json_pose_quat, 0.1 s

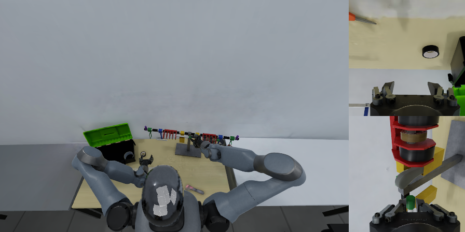R 520 -154 303, 74 38 -55, -63 10 -77, 18. L 472 208 124, 86 4 -51, -4 100 2, 68. Camera -111 -51 1242, 68 2 -74, 0 -100 -3
{"right": {"position": [0.520, -0.154, 0.303], "rotation": [0.445, -0.650, 0.594, -0.163], "gripper": 0.018}, "left": {"position": [0.472, 0.208, 0.124], "rotation": [0.494, -0.013, 0.869, 0.017], "gripper": 0.068}}

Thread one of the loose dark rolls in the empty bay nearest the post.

{"right": {"rotation": [0.446, -0.649, 0.594, -0.163], "gripper": 0.000}, "left": {"position": [0.473, 0.219, 0.104], "rotation": [0.496, -0.033, 0.868, 0.024], "gripper": 0.069}}
